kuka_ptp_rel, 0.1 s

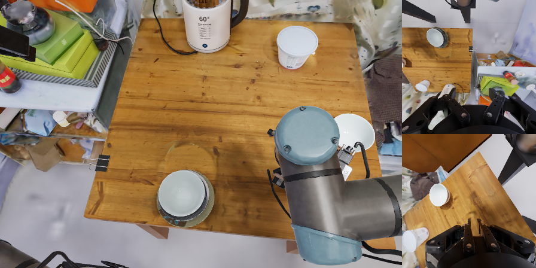R joints 103 -107 139 -135 -102 -48, 337 -150 144, 26 -16 -95, -83 47 -31, 20. L joints 72 -126 111 -102 -82 -17, 370 363 428, 47 -1 -88, -1 100 -1, 87. Camera 83 -6 758, 45 10 -89, 11 -99 -6

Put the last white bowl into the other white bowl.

R: PTP_REL {A1 -4.25, A2 1.56, A3 0.15, A4 -2.31, A5 1.21, A6 -4.12}
R: GRIP(20.2)
